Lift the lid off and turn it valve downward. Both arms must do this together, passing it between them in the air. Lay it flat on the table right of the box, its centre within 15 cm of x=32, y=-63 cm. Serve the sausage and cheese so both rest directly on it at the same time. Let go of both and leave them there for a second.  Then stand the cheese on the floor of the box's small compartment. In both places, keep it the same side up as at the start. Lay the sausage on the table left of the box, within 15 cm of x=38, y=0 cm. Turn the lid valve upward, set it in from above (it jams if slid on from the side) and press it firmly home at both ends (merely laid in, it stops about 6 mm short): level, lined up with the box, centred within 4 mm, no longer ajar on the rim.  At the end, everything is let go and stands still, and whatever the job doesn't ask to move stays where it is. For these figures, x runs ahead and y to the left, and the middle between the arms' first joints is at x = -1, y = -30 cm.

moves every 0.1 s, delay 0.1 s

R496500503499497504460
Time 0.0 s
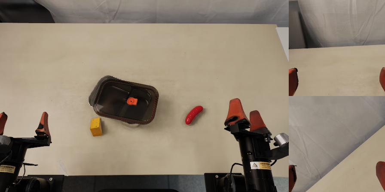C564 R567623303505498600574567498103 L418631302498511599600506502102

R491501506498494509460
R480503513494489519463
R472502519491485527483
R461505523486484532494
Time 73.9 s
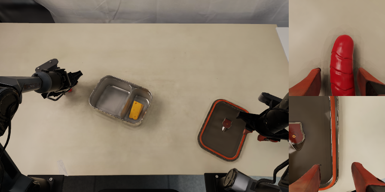C564 R591667296499600497587500451041 L417682353466585541577500563045

R504534507502501499500
R503531506503501499500
R503527506503501498500
R503522505503501498500
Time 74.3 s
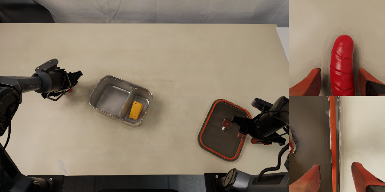C564 R591678296498600497587500451041 L417682353466585541577500563045

R503520505
R503515504
R503510504
R503508504
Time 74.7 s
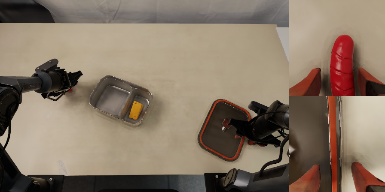C564 R591683297499600498587500451041 L417682353466585541577500563045

R503508504
R503507504502501499460
R503507505502501499460
R505505503502500498473
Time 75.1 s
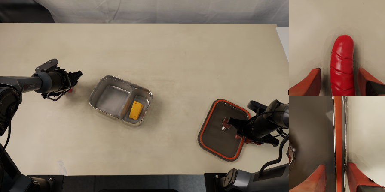C564 R590683297498600498587501450018 L417682353466585541577500563045

R503505503502500498492
R503505503502500498492
R503505503501500498492
R502505503
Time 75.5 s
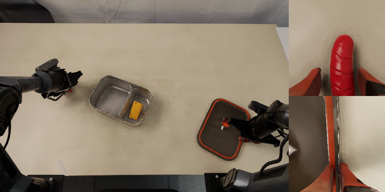C564 R590683297498600498587501450009 L417682353466585541577500563045

R503505503
R503505503
R503505503
R503505503
R503505503
R503505503
R502505503
R503500503 L502496498
R503495503 L503492496
R503483503 L508479491500500500505
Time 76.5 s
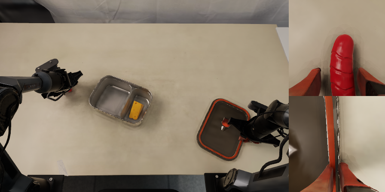C564 R590683297499600498587500450009 L417682353466585541577500563045

R502472503 L512467486500499499505
R506463509504499496492 L516461479498501499490
R509462514506498494492 L517460475496502499488
R515466530514497487492 L519471470491507498494
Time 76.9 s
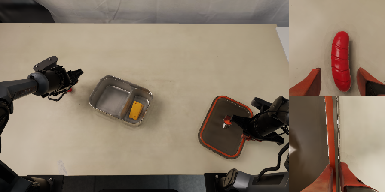C564 R591675299500600500587500450009 L422670347467585541578500563038

R520470545521495482492 L519481468486511496500
R518468561529493479492 L523490468483517493500
R515464574535492479492 L527494469482520490500
R503456579539490482492 L534492471484524487500
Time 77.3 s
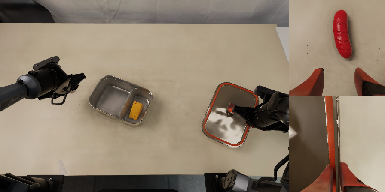C564 R594669310515597518589495455009 L427666338475592531585506553038

R492451580541488486492 L538490474486526485500
R477445574541486491492 L543485477490528482500
R467442568540484495492 L546481481493529480500
R455439559538482499492 L549474485498531477500
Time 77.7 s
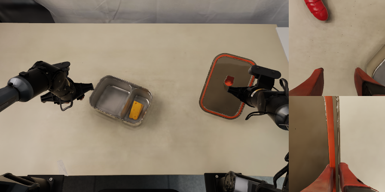C564 R590657333521580556594499466009 L439664328497598518597498525038

R449437552537481502492 L551469488501532475500
R441436541536479506492 L553461491507532474500
R435435533534477508492 L554456493511532472500
R428441521530475511492 L553450496516532472500
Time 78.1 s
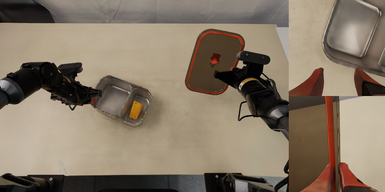C564 R572641349502553585599512490009 L457655321532594512594469486038

R424446512527474514492 L552445498520531471500
R420459499521472517492 L549439500525529471500
R417469490517471519500 L546435501528527471500
R419478480512470520500 L540430502531524472500
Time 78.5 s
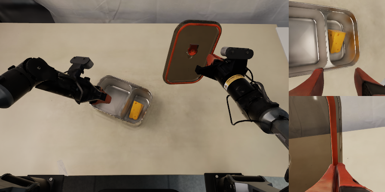C564 R550632351474535590595525518002 L472641319560579513574452453038

R423484474508471520500 L536428503533521473500
R441486475505476517499 L529427503535518474500
R456487479503481513499 L524428503535515476500
R475487488503489509499 L517440503529510481500
